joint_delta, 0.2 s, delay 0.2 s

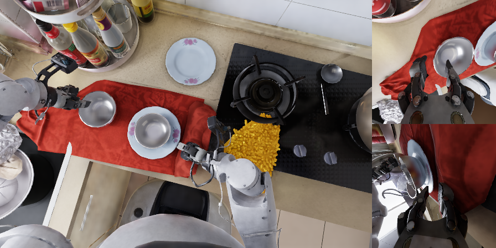R joints -91 -82 63 -120 -36 41 67, 276 64 30, 19 76 -62, -16 -60 -79, 24. L joints 132 -9 -125 -108 -2 -7 -58, 341 411 68, 25 -28 -93, -26 -94 22, 43. Camera 230 40 807, 16 4 -99, 24 -97 0

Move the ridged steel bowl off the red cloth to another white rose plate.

R506491492513495498492499 L504509512502501503517499
